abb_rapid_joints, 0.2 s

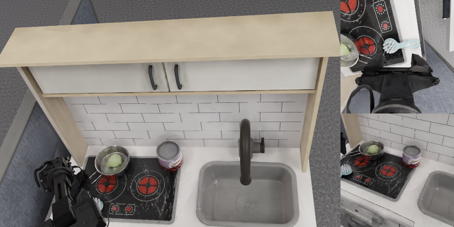R joints 37 -1 31 7 54 -42, 213 169 91, 6 6 -100, -97 23 -5, 52. Camera -187 -239 902, 62 21 -75, 14 -98 -16
MoveAbsJ [36.9,-1.2,31.4,7.2,54.1,-41.6], vmax, fine, tool0;
g_MoveTo 52.0;

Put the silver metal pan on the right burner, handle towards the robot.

MoveAbsJ [36.6,-0.5,31.0,6.9,53.9,-38.8], vmax, fine, tool0;
g_MoveTo 42.2;
